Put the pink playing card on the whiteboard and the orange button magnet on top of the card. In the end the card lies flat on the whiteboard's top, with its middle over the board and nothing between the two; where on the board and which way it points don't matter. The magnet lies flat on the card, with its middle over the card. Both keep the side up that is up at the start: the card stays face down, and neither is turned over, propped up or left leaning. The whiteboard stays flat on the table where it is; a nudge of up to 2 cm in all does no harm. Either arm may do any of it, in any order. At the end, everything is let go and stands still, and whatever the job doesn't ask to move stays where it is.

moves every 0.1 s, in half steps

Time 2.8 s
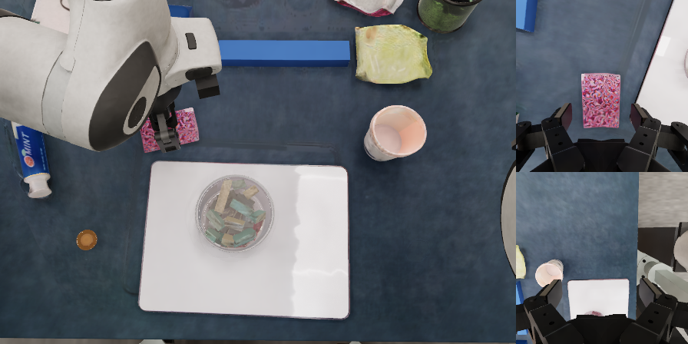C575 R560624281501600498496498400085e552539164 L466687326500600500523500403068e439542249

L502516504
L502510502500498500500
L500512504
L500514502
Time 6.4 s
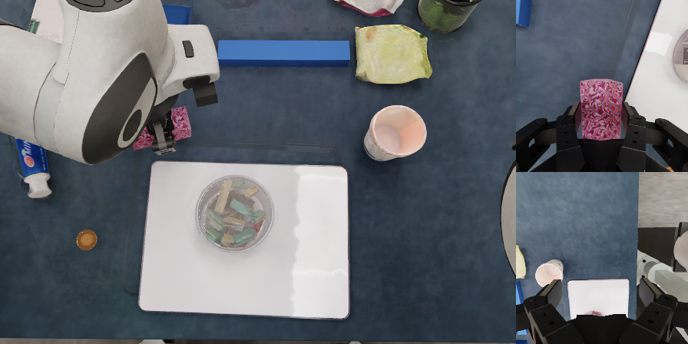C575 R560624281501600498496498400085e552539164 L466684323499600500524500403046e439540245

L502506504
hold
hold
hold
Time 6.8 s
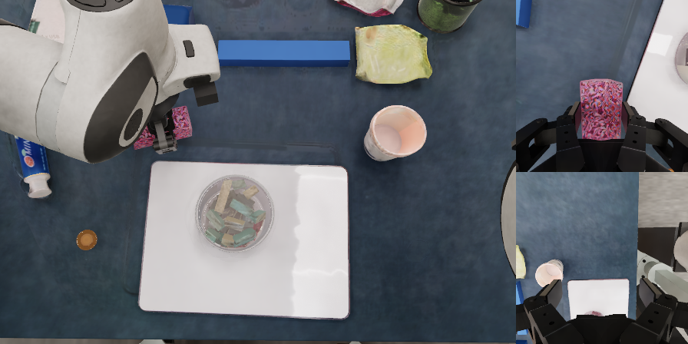C575 R560624281501600498496498400085e552539164 L466685323500600500524500403046e439540245

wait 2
L497500476
L492502454500504500500
L489502434
L489502432502504498500
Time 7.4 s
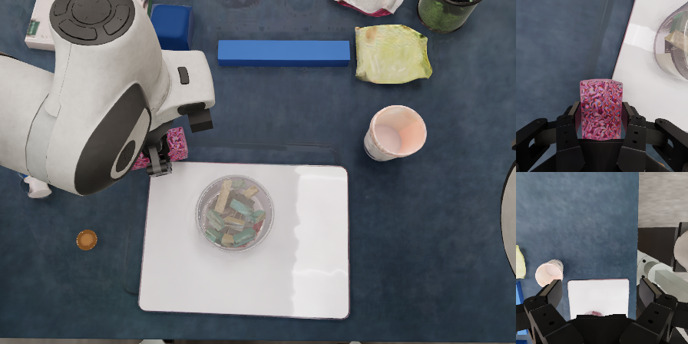C575 R560624281501600498496498400085e552539164 L464685313500600500522500402046e438538240

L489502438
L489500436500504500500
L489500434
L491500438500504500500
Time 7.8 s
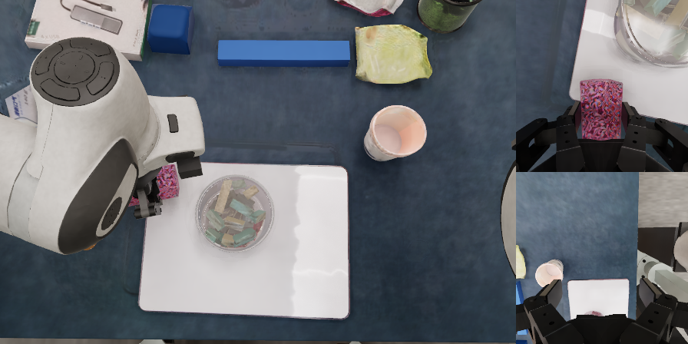C575 R560624281501600498496498400085e552539164 L462685300499600499519499402046e437535232

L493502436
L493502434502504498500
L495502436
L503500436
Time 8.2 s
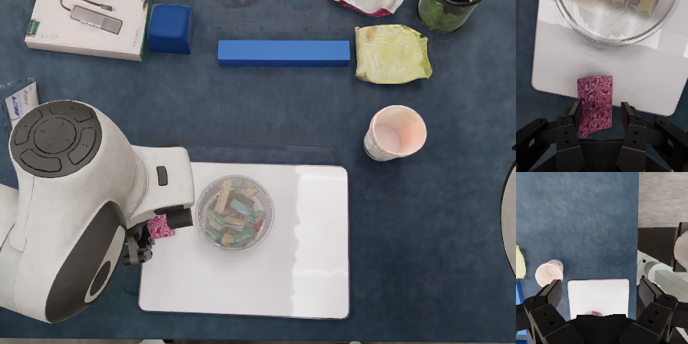C575 R560624281501600498496498400085e552539164 L460686287500600500517500402046e437532223

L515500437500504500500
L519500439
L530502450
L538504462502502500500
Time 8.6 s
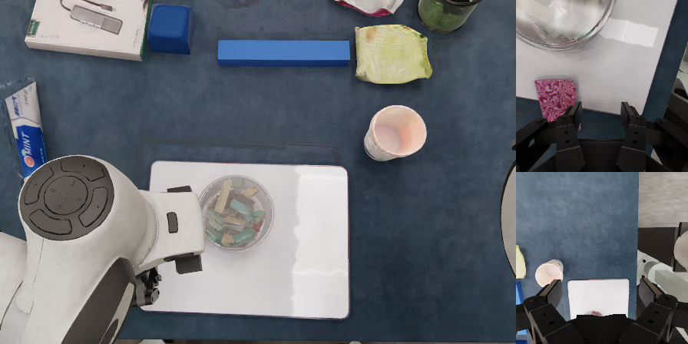C575 R560624281501600498496498400085e552539164 L463686276500600499515499401046e438531216

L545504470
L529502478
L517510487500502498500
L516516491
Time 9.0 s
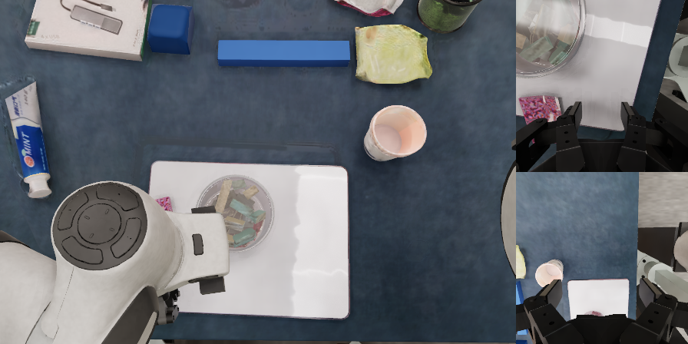C575 R560624281501600498496498400085e552539164 L470687271500600500513500401046e439531216

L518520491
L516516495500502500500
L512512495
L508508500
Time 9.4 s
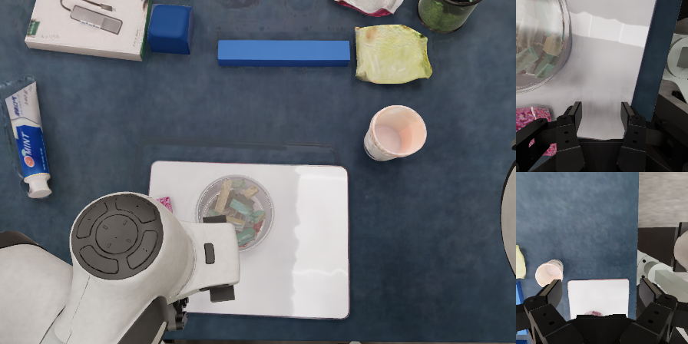C575 R560624281501600498496498400085e552539164 L472690269500600499512499401046e441532221

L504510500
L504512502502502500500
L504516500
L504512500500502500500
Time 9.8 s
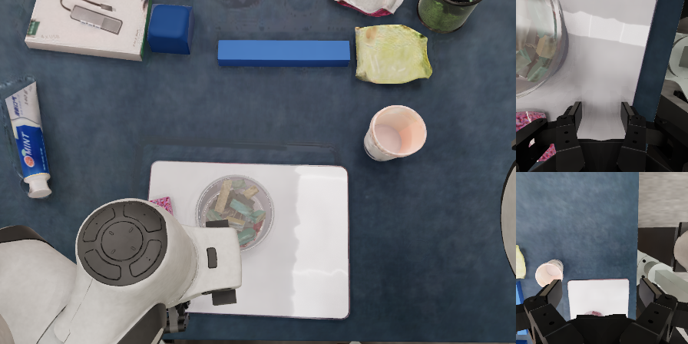C575 R560624281501600498496498400085e552539164 L472692269500600500511500401046e442533224

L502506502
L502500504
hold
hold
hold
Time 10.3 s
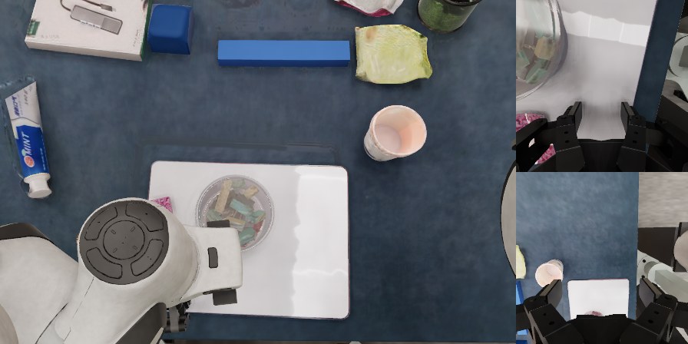C575 R560624281501600498496498400085e552539164 L473693269500600500510500401046e442533225

L495490512500498500522
L489478523500496500522
L474476543500498500518
L465484556500498500509
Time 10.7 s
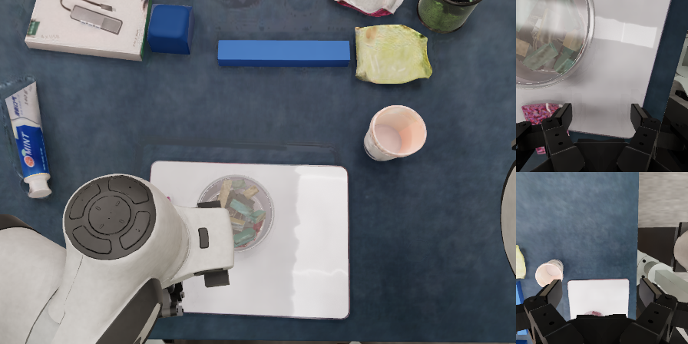C575 R560624281501600498496498400085e552539164 L469689275500600500512500401067e440532222

L472498543
L478502539
L484500533500498500500
L476500539
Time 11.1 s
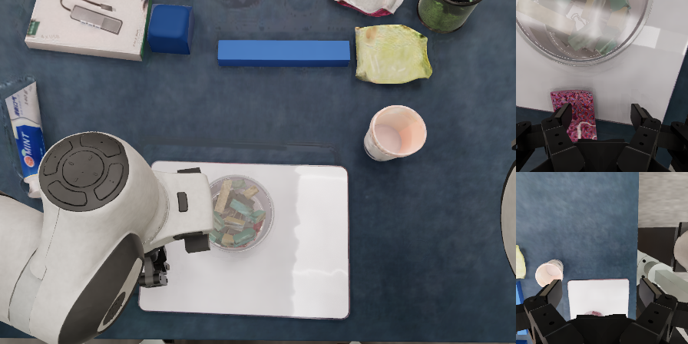C575 R560624281501600498496498400085e552539164 L464689284500600500514500401068e439533226

L483502525
L493502516
L493500516500498500500
L489500519
